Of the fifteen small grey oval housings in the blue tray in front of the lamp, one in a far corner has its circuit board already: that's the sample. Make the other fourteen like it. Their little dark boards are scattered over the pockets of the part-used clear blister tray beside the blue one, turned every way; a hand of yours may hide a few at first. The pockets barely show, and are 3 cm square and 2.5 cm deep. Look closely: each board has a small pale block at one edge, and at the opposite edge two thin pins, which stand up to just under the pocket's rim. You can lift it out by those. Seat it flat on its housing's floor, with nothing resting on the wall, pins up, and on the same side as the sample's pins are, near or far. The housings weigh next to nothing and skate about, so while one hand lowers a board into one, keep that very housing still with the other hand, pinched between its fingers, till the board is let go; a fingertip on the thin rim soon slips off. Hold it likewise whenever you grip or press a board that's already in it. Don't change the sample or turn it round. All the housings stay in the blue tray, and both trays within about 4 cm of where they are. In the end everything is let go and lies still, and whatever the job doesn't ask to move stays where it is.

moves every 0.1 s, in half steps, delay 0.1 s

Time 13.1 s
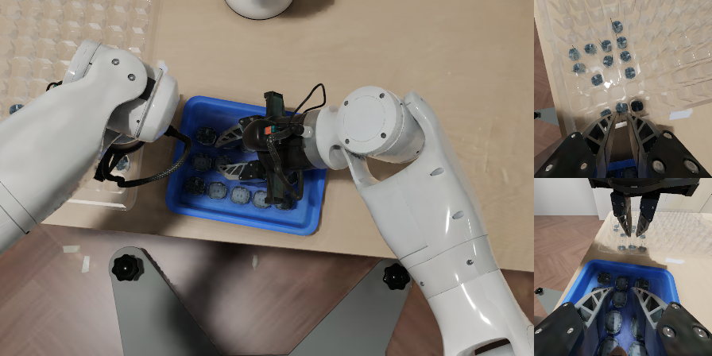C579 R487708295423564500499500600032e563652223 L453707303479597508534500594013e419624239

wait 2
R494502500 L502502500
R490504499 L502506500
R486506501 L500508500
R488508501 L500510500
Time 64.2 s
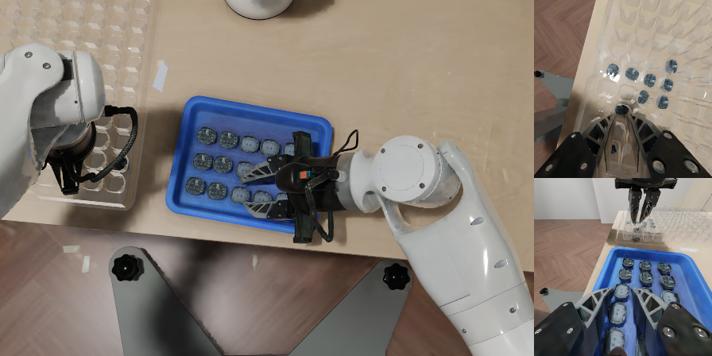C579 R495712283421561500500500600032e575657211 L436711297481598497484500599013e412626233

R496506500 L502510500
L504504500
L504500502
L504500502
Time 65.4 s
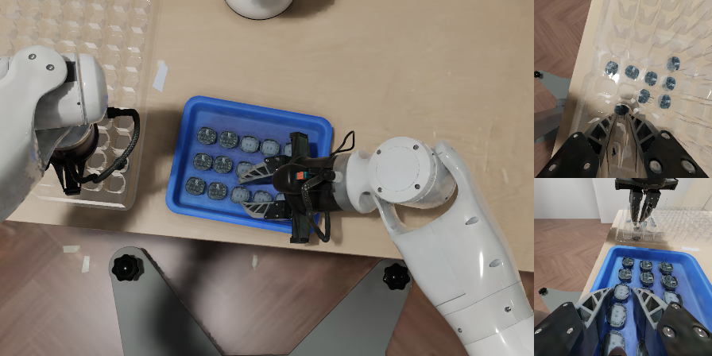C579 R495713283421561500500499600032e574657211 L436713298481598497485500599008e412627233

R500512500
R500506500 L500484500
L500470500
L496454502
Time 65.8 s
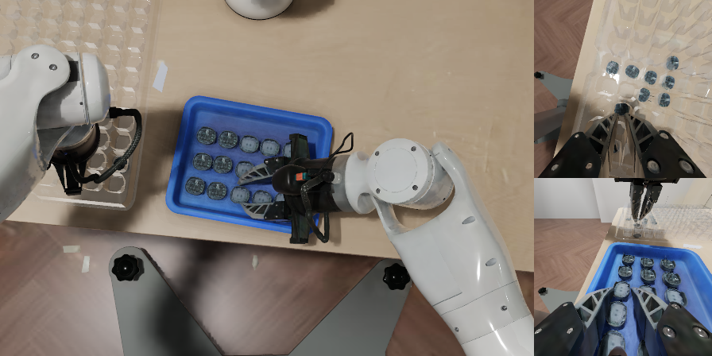C579 R495715283421561500500500600032e574658211 L437710297481598497485500599008e412625234

L496448500
L506462500502512500500
L516480497502524500500
L531494488500542502500
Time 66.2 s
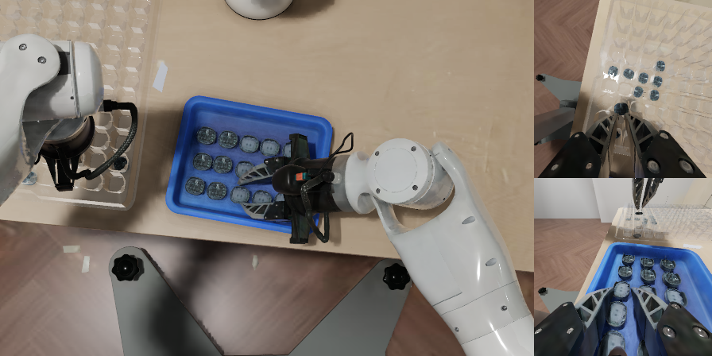C579 R495715283421561500500500600032e574658211 L439702297481598499493500600008e410622233

L541498486500556502500
L551502483500564502500
L553500483502566502500
L557500483502568502500
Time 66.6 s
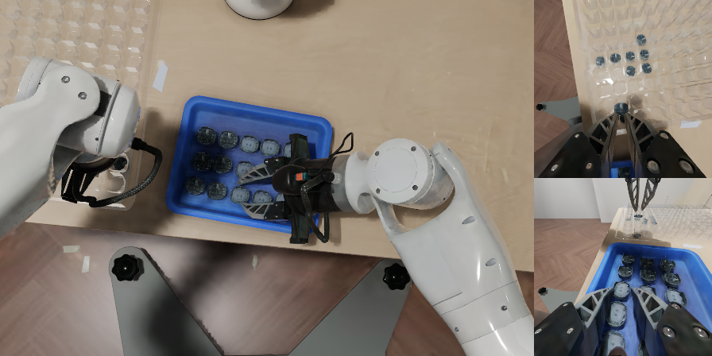C579 R495715283421561500500500600032e574658211 L449702294482598508538499592008e409621233

L555502483500568502500
R502500500498500500489 L555502481500568502500e500482506
R502500500498500500489 L559502483502568500500e502480508
R500500500500500502495 L557500483502568500500
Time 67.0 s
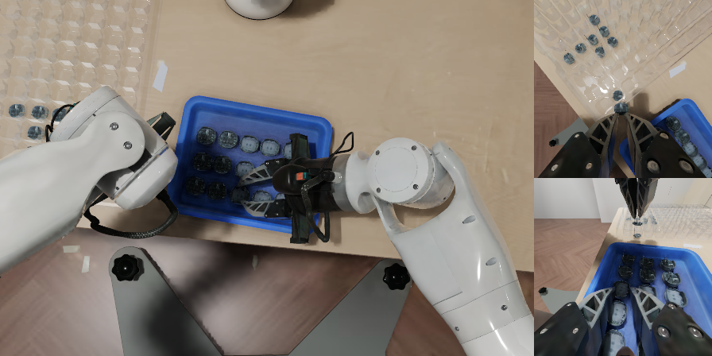C579 R495715283421561500500500600026e574658212 L461702291488598517579499562008e409619234

L557500481502568502500
L559502481502568502500
L559502481500570500500
R500500500500500500506 L557502481500564500500
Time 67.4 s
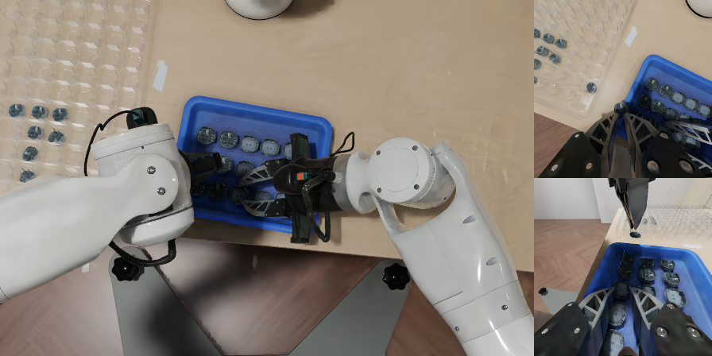C579 R495715283421561500500500600026e574658212 L474703287498598522599499515008e411618235

L557500483502560500500
L555504481500546500500
L551508483500532500500
L539508488500516500500
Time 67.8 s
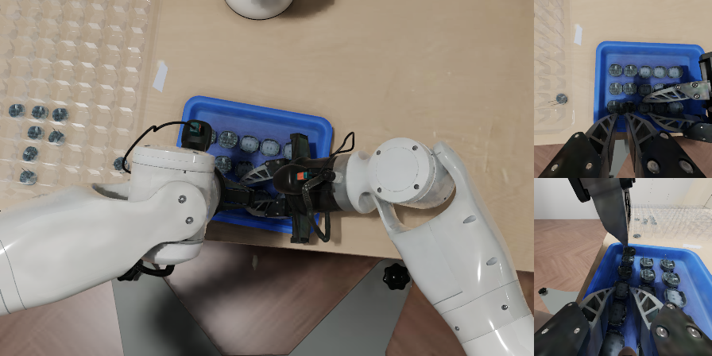C579 R495715283421561500500500600026e574658212 L485703284506597522598498480008e414617238

L526508491
L512506495
L502504498
L496502500
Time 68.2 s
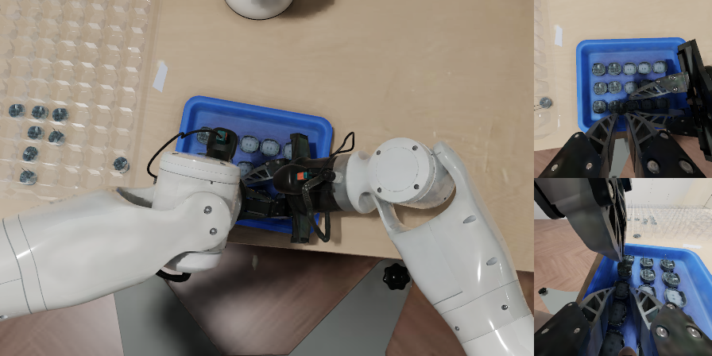C579 R495715283421561500500500600026e574658212 L489704283507597521598498478008e416618239

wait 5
L504504500
L510506497
L514508495
L512506497
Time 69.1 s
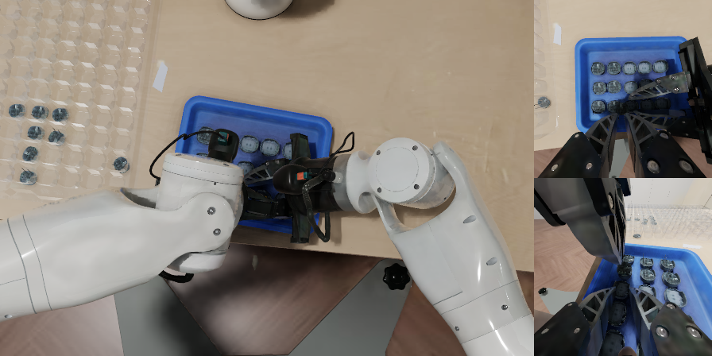C579 R495715283421561500500500600026e574658212 L490705282506598521598498479008e417619240

L512506497
L514508497
L514510497
L512508497
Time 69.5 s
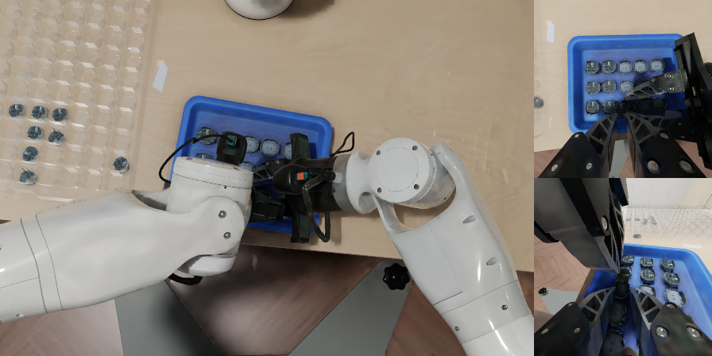C579 R495715283421561500500500600026e574658212 L492707282506598521598498479008e419620240

L510510497
L506514498
L506514498
L506512500
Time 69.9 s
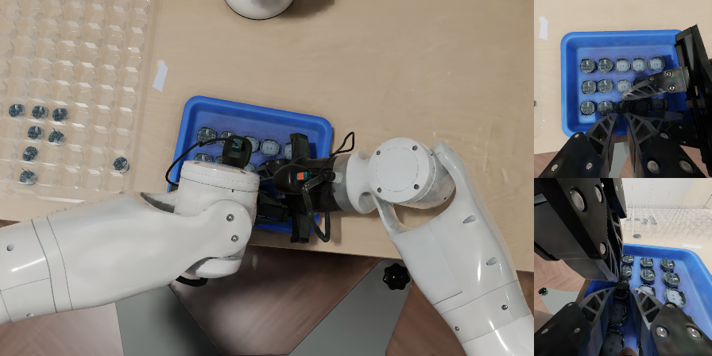C579 R495715283421561500500500600026e574658212 L493709281506598521598499479008e420621240

L504510500
L502510500
L504508500
L506504500
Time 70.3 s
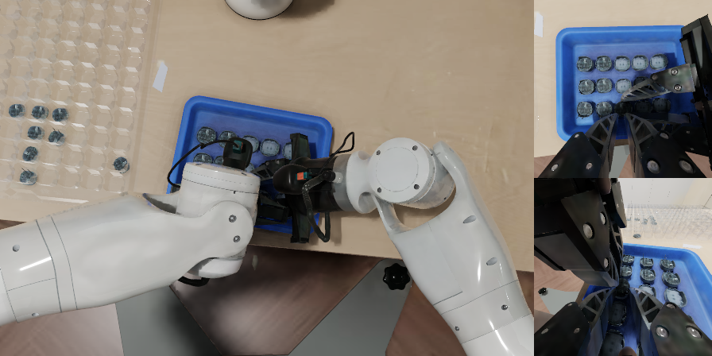C579 R495715283421561500500500600026e574658212 L493711282506598521598499479008e421622240

L500500500
L500500500
hold
hold
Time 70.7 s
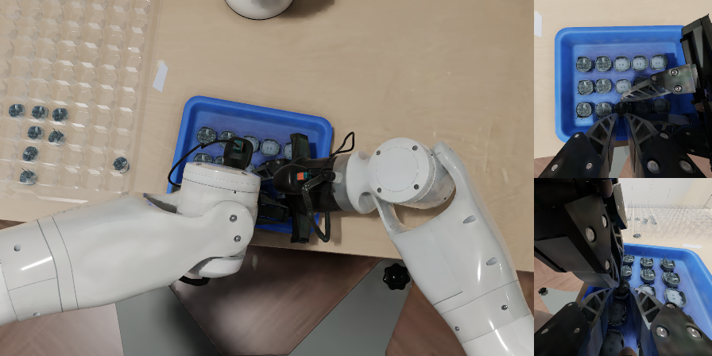C579 R495715283421561500500500600026e574658212 L493711282506598521598499479008e421622241

hold
L502500500
L504500502
L508500500
L500500500
L500500500
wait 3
L502500500
L504500500
L506500500
L508500498
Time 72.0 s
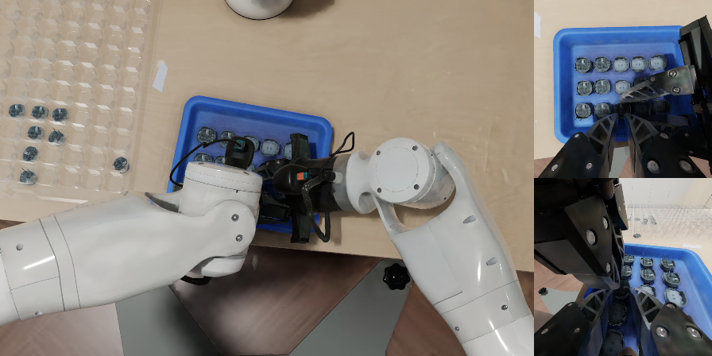C579 R495715283421561500500500600026e574658212 L494711282506597521598499479008e422622241

L506502498
L504504498
L500504500
hold
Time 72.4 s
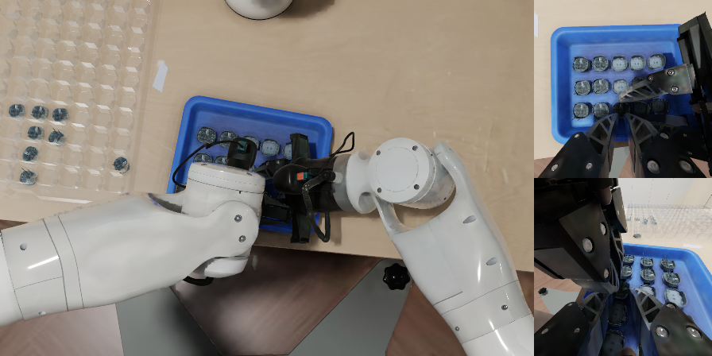C579 R495715283421561500500500600026e574658212 L494712282506598521598499479008e422622241

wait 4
L500500500500500500506
L500500500500500500506
hold
hold
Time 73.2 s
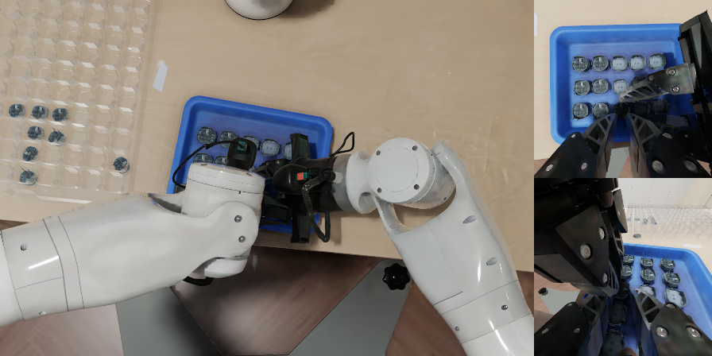C579 R495715283421561500500500600026e574658212 L494712282506598521598499479013e422622241

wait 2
L500490500
L502480500
L494472502
L486470505
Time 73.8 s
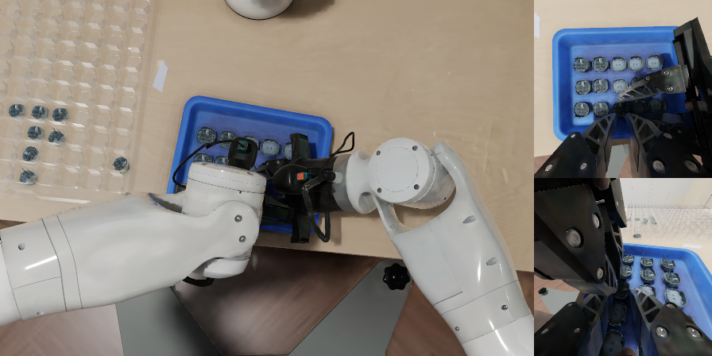C579 R495715283421561500500500600026e574658212 L494709281506598521598498479013e421621241

R500500500500500500514 L476476509
R500500500500500500507 L472482509
R502490504 L455492514496512502500
R506478506 L441496517494526502500
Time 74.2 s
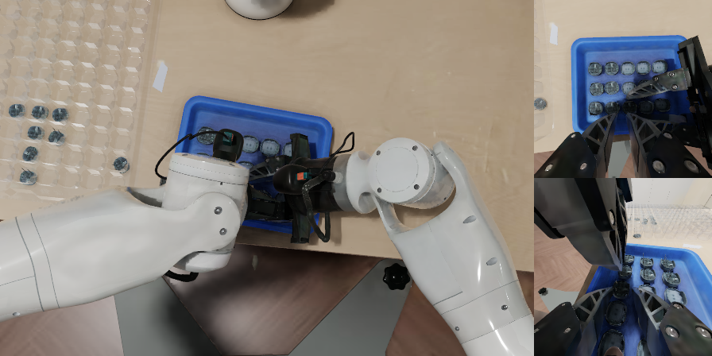C579 R495714283421561500500500600033e575657212 L489706283507598519596498474013e417618239

R514466505 L423498524490544509494
R518462503 L419500524487558513494
R523476519500504502500 L417500528487564515500
R524490535500508504500 L415500525487568517500
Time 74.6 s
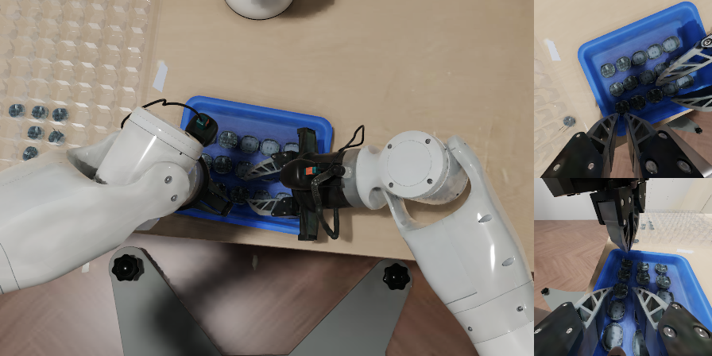C579 R498708285420560501501500600033e576656212 L475706287507599509579500438006e413612238

R526502541500510506500 L405498525489578525500e538394530
R524504541500508506500 L391496528490588531500e550394529
R515504525498506504500 L381498528490594535500e553404525
R505498510 L373498527492594538500e549418517
